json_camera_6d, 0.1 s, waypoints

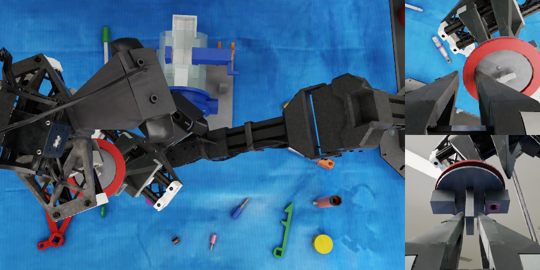R -119 45 503, -23 2 -97, -77 -62 17, 7. L -135 9 453, 5 9 99, 36 93 -10, 9. Camera 809, 2 -21 -98
{"right": {"position": [-0.119, 0.045, 0.503], "rotation": [0.599, -0.785, -0.154, -0.767, -0.619, 0.168], "gripper": 0.007}, "left": {"position": [-0.135, 0.009, 0.453], "rotation": [0.933, -0.360, -0.012, 0.357, 0.928, -0.103], "gripper": 0.009}}

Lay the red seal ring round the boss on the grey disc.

{"right": {"position": [-0.117, 0.047, 0.501], "rotation": [0.598, -0.786, -0.156, -0.769, -0.617, 0.165], "gripper": 0.000}, "left": {"position": [-0.135, 0.009, 0.453], "rotation": [0.934, -0.358, -0.013, 0.355, 0.930, -0.090], "gripper": 0.021}}
